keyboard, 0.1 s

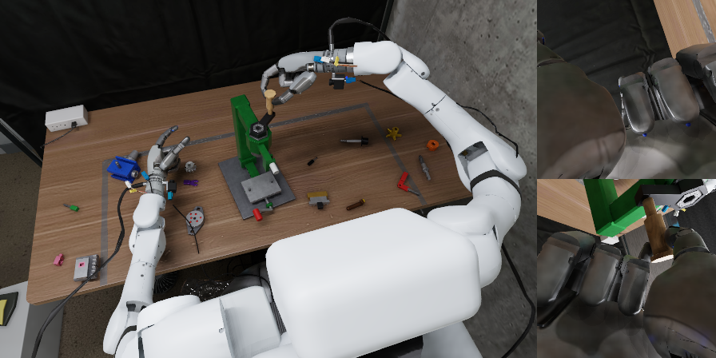R 4 611 634, -51 77 -39, 61 0 -80, 18, tips -59 -150 230, -57 -177 232, -30 -144 134, -9 -147 131, 10 -154 122. L -269 827 687, 80 -11 59, -50 44 75, 95, tips -74 115 223, -78 229 222, -30 153 127, -9 155 124, 10 161 115. Camera 993, 0 84 54, 100 0 0

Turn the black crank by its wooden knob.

R> x11
